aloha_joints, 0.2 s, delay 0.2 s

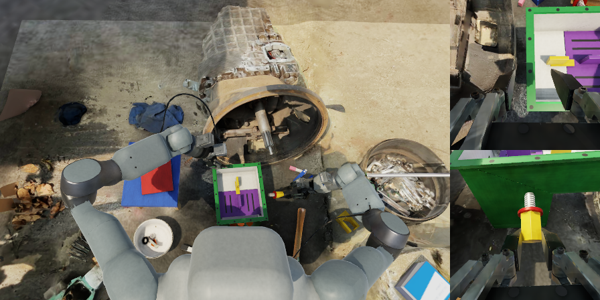R joints -26 49 -40 43 32 36 -70, 401 -201 124, -9 82 -57, 99 11 0, 24. L joints -12 -52 77 -80 -48 20 35, 502 34 241, 5 -53 -84, -99 -11 0, 46. Camera 7 17 1583, 38 1 -93, 2 -100 -1
[-0.218, -0.914, 1.345, -1.390, -0.837, 0.354, 0.617, 0.45, -0.447, 0.857, -0.697, 0.744, 0.554, 0.624, -1.213, 0.24]

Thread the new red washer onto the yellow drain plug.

[-0.218, -0.914, 1.345, -1.390, -0.837, 0.354, 0.617, 0.46, -0.441, 0.862, -0.732, 0.784, 0.455, 0.559, -1.116, 0.00]
